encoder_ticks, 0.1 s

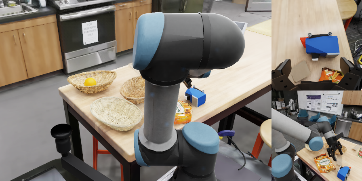R joints -226 -107 141 -147 -121 49, 266 -265 113, -13 -59 -79, -98 20 2, 85. Camera -331 629 701, 60 -61 -51, -71 -70 0
-525,827,3651,379,677,2600,85

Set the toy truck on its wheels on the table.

-553,750,3725,363,721,2550,85
